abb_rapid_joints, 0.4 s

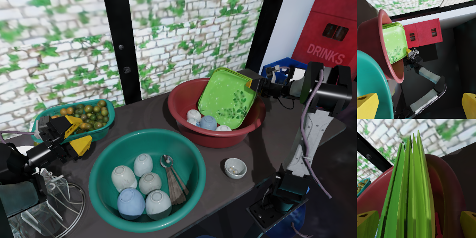R joints -49 116 72 9 -71 4, 421 -549 168, 89 43 -18, 25 -76 -60, 77. L joints 4 101 47 75 77 -100, 379 176 261, 29 -95 7, -19 2 98, 81. Camera -87 117 651, 65 -36 -67, -48 -88 0
T_ROB_R: MoveAbsJ [-48.8,115.6,71.9,9.1,-71.1,4.4], vmax, fine, tool0;
T_ROB_R: g_MoveTo 77.4;
T_ROB_L: MoveAbsJ [4.2,101.4,46.9,74.8,76.7,-100.2], vmax, fine, tool0;
T_ROB_L: g_MoveTo 80.7;

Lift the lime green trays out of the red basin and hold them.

T_ROB_R: MoveAbsJ [-47.6,113.4,70.8,9.5,-70.5,5.4], vmax, fine, tool0;
T_ROB_R: g_MoveTo 78.3;
T_ROB_L: g_MoveTo 81.7;
